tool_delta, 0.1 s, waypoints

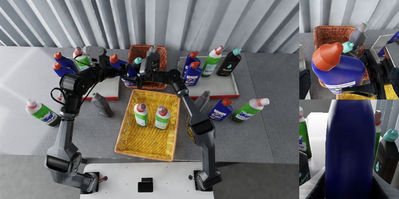R -101 684 467, -98 13 15, 15 0 99, 43. L -132 562 429, 38 54 75, 92 -23 -30, 100. Camera 926, 1 90 44, 100 -1 0

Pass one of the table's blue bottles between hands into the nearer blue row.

R529496494499508497457 L482504500511491493501
